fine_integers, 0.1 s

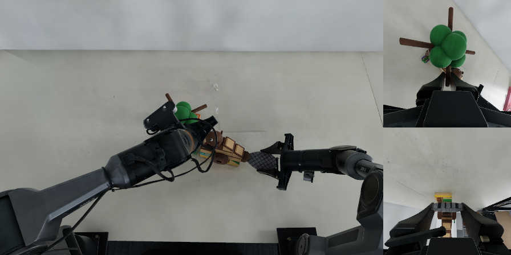R 249 -211 66, 20 68 -71, -96 26 -1, 56. L 263 7 221, 47 -17 -87, 45 -80 40, 11. Camera 2 2 849, 42 1 -91, 1 -100 0
24859,-21117,6636,-14897,19396,5982,5593,26344,709,22079,26514,8031,5906,1082

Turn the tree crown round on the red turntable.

24852,-21124,6636,-14889,19401,5986,5324,26343,711,22076,26515,8031,5905,2472
